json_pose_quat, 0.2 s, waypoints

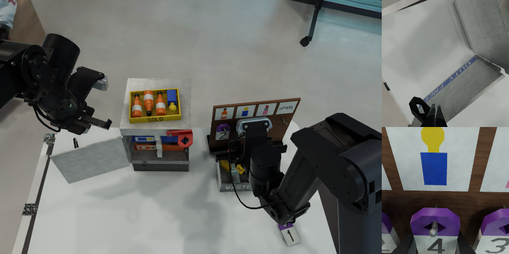R 423 -166 103, 96 8 -28, 9 -100 1, 34. L 369 200 220, 21 -9 -97, -40 -92 0, 0. Camera -28 -5 780, 57 -3 -82, -4 -100 1
{"right": {"position": [0.423, -0.166, 0.103], "rotation": [0.023, -0.800, -0.037, -0.599], "gripper": 0.034}, "left": {"position": [0.369, 0.200, 0.220], "rotation": [0.023, 0.972, -0.204, 0.114], "gripper": 0.000}}

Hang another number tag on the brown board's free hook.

{"right": {"position": [0.417, -0.166, 0.098], "rotation": [0.021, -0.836, -0.039, -0.547], "gripper": 0.000}, "left": {"position": [0.369, 0.200, 0.219]}}
